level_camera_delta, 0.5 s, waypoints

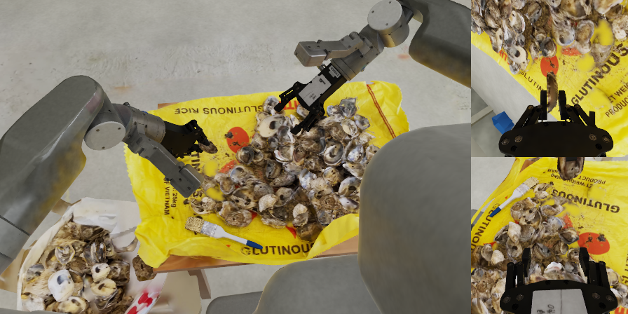R 115 590 458, -68 64 -35, -44 2 90, 62. L -74 610 399, 53 79 32, -68 62 -40, 14. Camera 782, 0 86 52, 100 0 0

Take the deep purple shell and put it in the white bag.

R626475501510518478501 L359536470487495525486
